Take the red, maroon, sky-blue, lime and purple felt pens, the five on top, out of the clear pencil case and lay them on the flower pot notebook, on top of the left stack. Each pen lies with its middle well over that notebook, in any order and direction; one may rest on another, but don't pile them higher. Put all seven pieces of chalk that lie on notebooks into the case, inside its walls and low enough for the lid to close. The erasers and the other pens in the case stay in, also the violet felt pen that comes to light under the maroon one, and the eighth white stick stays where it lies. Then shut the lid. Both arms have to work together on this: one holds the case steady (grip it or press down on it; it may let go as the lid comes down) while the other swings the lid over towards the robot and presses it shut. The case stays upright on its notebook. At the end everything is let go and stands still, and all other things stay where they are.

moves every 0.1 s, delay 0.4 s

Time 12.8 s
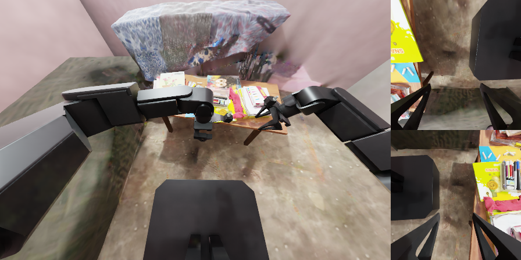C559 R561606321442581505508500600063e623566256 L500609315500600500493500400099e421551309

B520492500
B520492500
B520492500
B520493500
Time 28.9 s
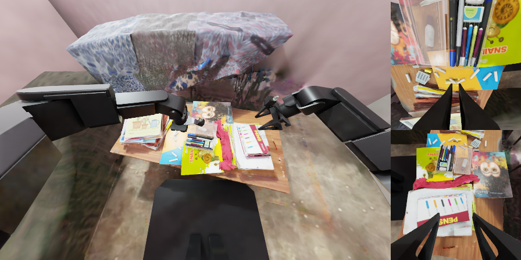C559 R562602317442581504507500600063e625563253 L481620317500600506484506402012e409543298

L496513503
L496512502
L497508502
L497505501
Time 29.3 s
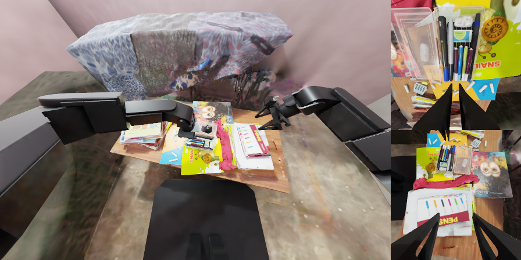C559 R562602317442581504507500600063e625563253 L485623314503600507481507402012e412547298

L497503502
L497502502e501495502
L497502502e501495502
L496501503
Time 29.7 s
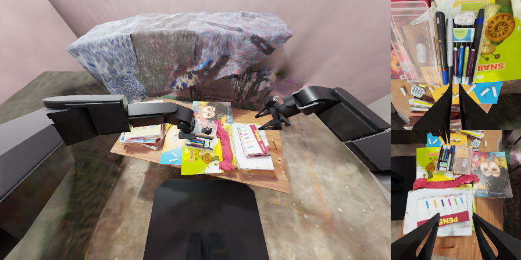C559 R562602317442581504507500600063e625563253 L485626314503600506481507402012e413549298

L498498506
L499498505
L500497504
L500498503
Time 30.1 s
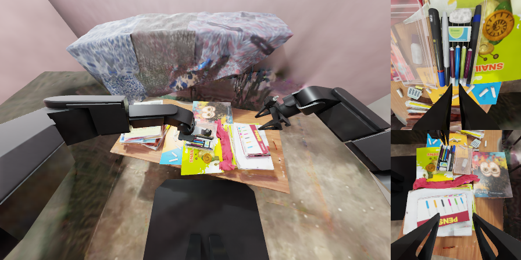C559 R562602317442581504507500600063e625563253 L485628312502600505481506402012e413549298

hold
hold
hold
hold
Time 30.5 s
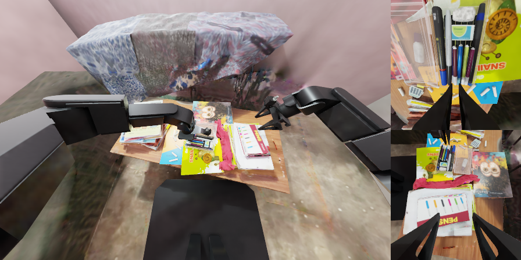C559 R562602317442581504507500600063e625563253 L484627314502600506481506402012e413548299

hold
L500504498500499500500
L500507496500498500500
L500509496
L500509497
L500509496
L500509496
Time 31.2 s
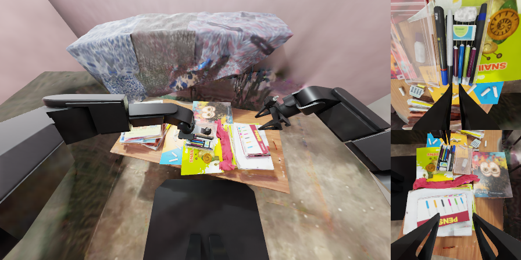C559 R562602317442581504507500600063e625563253 L484628314501600507483507402012e413548299

L500508495
L500506494
L499506493
L499506493
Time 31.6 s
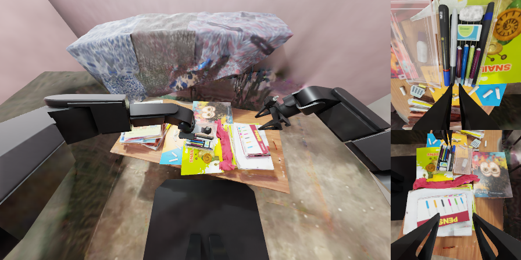C559 R562602317442581504507500600063e625563253 L485628315502600508483508402012e414548299

L499504495
L499501498
hold
hold
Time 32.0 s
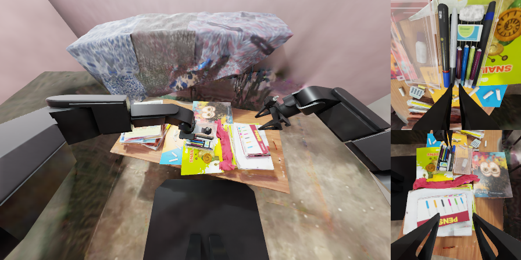C559 R562602317442581504507500600063e625563253 L485630315501600507483508402012e414549299

L500503498
L500505497
L501506497
L501505500
L501503502
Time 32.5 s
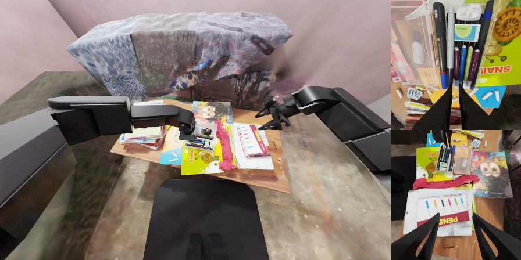C559 R562602317442581504507500600063e625563253 L485630314501600507483507402012e414550299

L501502502
L501502501
L501502501
hold
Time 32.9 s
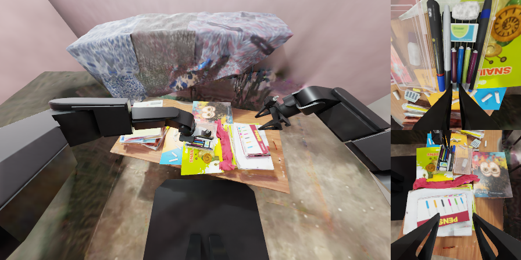C559 R562602317442581504507500600063e625563253 L485632313502600507483507402012e414551298

hold
hold
hold
hold
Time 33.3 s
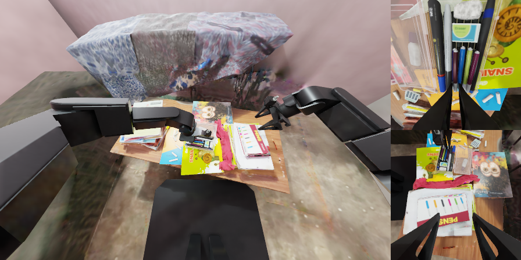C559 R562602317442581504507500600063e625563253 L485632314501600507483507402012e415551298

L500500501
L500500502
L500500502500500500494
L500500502500500500494
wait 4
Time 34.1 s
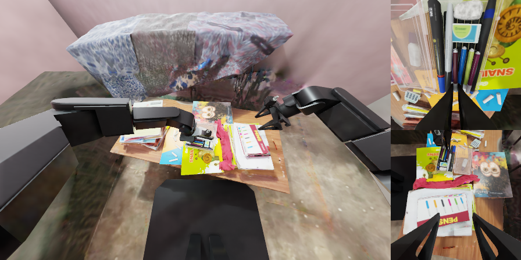C559 R562602317442581504507500600063e625563253 L485633314501600507483507402007e415551298

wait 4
L500498503
L500496504
L501494505
L501492507
L501487507
L502483505
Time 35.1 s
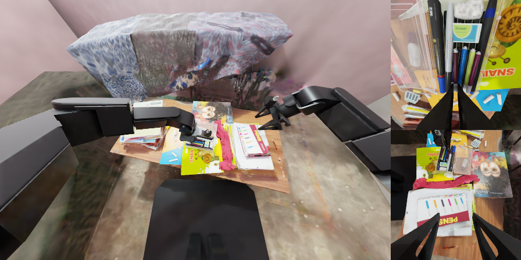C559 R562602317442581504507500600063e625563253 L485633314501600506482507402007e415551299

L500473505
L496465504
L482455514499502497500
L463453521497502498500
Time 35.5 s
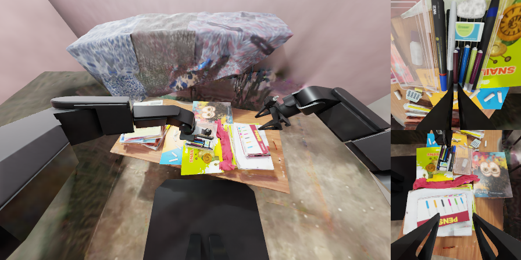C559 R562602317442581504507500600063e625563253 L484631316500600506483506402007e415549299

L444457534499499500500
L442461535499499500500
L437475538
L434485540502496500500
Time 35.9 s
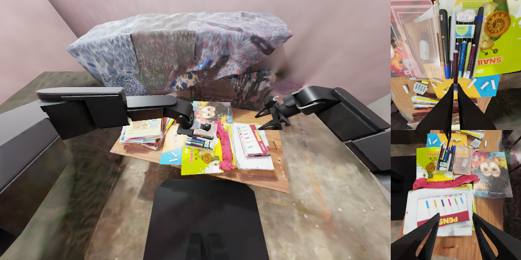C559 R562602317442581504507500600063e625563253 L481621317500600502479502402007e412542300

L430493540502496501500
L430494540501495501500
L432494541502495500500
L434494540503495500500e493500494
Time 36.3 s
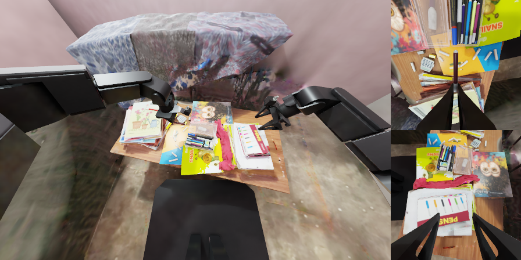C559 R562602317442581504507500600063e625563253 L458610330501600498475498403007e401529297

L445498531502494499500
L457504524501494498500
L476517510499497499500
L490524503
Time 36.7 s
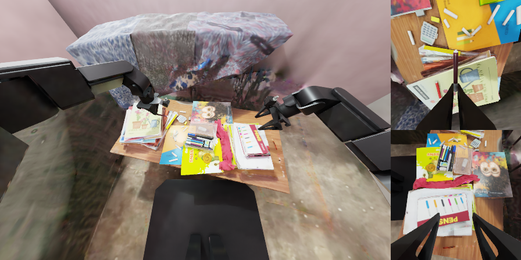C559 R562602317442581504507500600063e625563253 L437610343500600499474499404007e397527294

L505524499
L505519497
L500510498e503499503
L499505497e502496502
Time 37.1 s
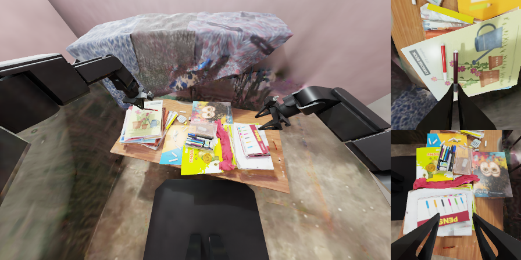C559 R562602317442581504507500600063e625563253 L419613352500600501480501402007e397528294

L500499499500500501514
L502496502500501500514
L504490503500501499510
L504482504
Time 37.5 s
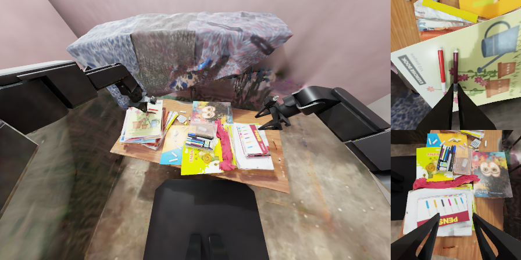C559 R562602317442581504507500600063e625563253 L420619352500600500480500402007e399530296

L515481500
L527485492
L546492479501502497500
L557497468501503497500e492505493
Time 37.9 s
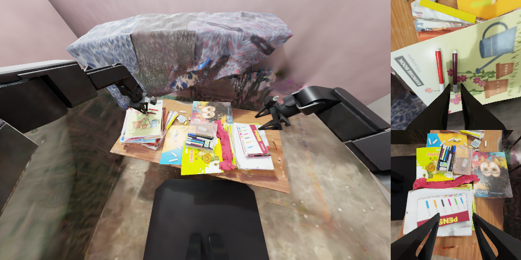C559 R562602317442581504507500600063e625563253 L420617351499600499480498402020e400529296

L561503458499504498492e495507495
L562501454498505500492
L566502454499505499495
L568504452499506498500
